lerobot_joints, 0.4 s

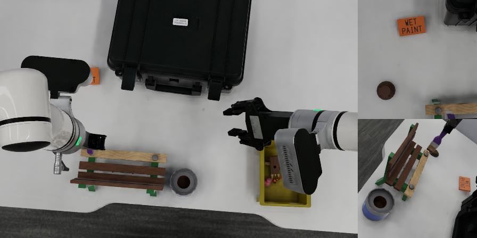R joints 41 74 -152 -78 -49 -30 55, 352 -79 172, 16 67 -72, 80 33 49, 35. L joints -59 -74 149 105 -67 -72 -77, 287 185 165, 9 0 -100, 2 -100 0, 10. Camera 156 3 975, 23 2 -97, 10 -99 0
{"right_j1.pos": 40.7, "right_j2.pos": 74.5, "right_j3.pos": -151.8, "right_j4.pos": -77.5, "right_j5.pos": -48.6, "right_j6.pos": -29.7, "right_j7.pos": 55.3, "right_grip.pos": 57, "left_j1.pos": -58.8, "left_j2.pos": -74.0, "left_j3.pos": 149.0, "left_j4.pos": 105.2, "left_j5.pos": -67.2, "left_j6.pos": -71.6, "left_j7.pos": -77.0, "left_grip.pos": 16}

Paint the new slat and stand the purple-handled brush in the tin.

{"right_j1.pos": 40.7, "right_j2.pos": 74.5, "right_j3.pos": -151.8, "right_j4.pos": -77.5, "right_j5.pos": -48.6, "right_j6.pos": -29.7, "right_j7.pos": 55.3, "right_grip.pos": 57, "left_j1.pos": -69.9, "left_j2.pos": -86.5, "left_j3.pos": 147.6, "left_j4.pos": 102.6, "left_j5.pos": -67.7, "left_j6.pos": -79.3, "left_j7.pos": -89.2, "left_grip.pos": 0}
